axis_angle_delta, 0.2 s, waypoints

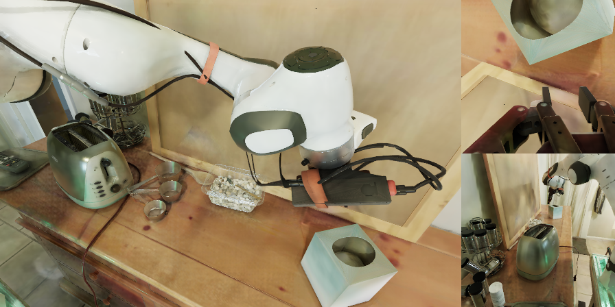R 519 -640 183, 32 -34 -89, -16 90 -40, 35. Camera 95 -571 544, 74 34 -58, 46 -89 6

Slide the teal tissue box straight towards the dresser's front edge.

position: 0.7 -2.7 -1.0; rotation: 0.10 -0.26 -0.96 5.7; gripper: 3.5
